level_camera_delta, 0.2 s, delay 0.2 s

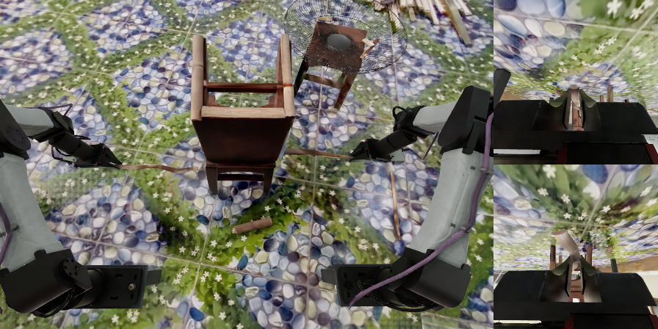R 412 744 356, -31 95 -1, -1 -1 -100, 14. L -465 755 323, 27 96 -7, 9 5 100, 16. Camera 899, 2 92 40, 100 -2 0

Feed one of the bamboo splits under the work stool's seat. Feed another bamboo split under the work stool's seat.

R500498502501501501486 L508478515504500504484
